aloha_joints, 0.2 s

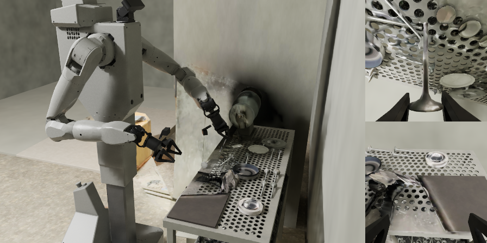R joints 32 -3 -3 125 -5 -27 -1, 438 -253 172, 92 -2 -39, -2 -100 0, 89. L joints 46 40 -73 -99 -65 -2 75, 599 128 138, 48 14 -87, -41 91 -7, 35. Torso joints -88. Base. Head 0 52. Camera 891 -1571 849, -29 90 -34, 95 30 0
[0.808, 0.700, -1.276, -1.731, -1.132, -0.044, 1.309, 0.39, 0.553, -0.059, -0.055, 2.190, -0.082, -0.472, -0.012, 0.99, -0.088, 0.000, 0.000, 0.000, 0.000, 0.908]

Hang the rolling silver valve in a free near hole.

[0.836, 0.675, -1.329, -1.716, -1.211, -0.101, 1.288, 0.00, 0.553, -0.059, -0.055, 2.190, -0.082, -0.472, -0.012, 0.99, -0.088, 0.000, 0.000, 0.000, 0.000, 0.908]
